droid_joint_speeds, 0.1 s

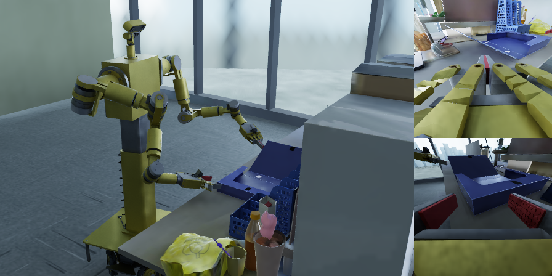R joints -21 107 29 73 -17 -98 46, 571 -225 62, 62 73 -29, 76 -64 0, 83. L joints -103 -93 79 -87 -62 60 71, 649 281 78, 69 -68 -26, -70 -71 0, 0. Torso joints 188. Base. Camera 1221 -1901 941, -36 87 -34, 92 38 0

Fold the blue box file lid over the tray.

[-0.08, -0.01, 0.00, -0.23, 0.06, 0.19, 0.00, 0.00, -0.11, -0.06, 0.06, 0.20, 0.03, -0.11, 0.07, 1.00, 0.000, 0.000, 0.000, 0.00]
